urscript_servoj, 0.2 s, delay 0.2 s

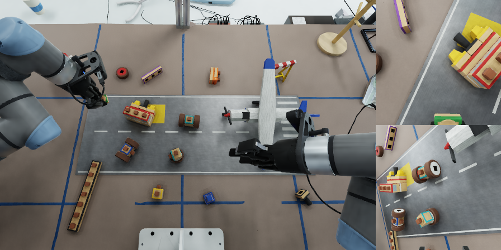R joints 27 -86 115 -35 107 104, 324 -161 175, 14 64 -76, -29 -70 -65, 48. L joints -47 -116 -92 -108 -122 8, 542 277 97, 7 -14 -99, -92 -39 -1, 31. Camera 226 -18 691, 35 -1 -94, -1 -100 1
servoj([0.4669, -1.5011, 2.0106, -0.6128, 1.8618, 1.8141]) # right
rq_move(116) # right
servoj([-0.8255, -2.0218, -1.6097, -1.8878, -2.1380, 0.1405]) # left
rq_move(165) # left

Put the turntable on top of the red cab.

rq_move(115) # right
servoj([-0.7029, -2.0294, -1.6714, -2.1110, -2.0425, 0.6696]) # left
rq_move(254) # left
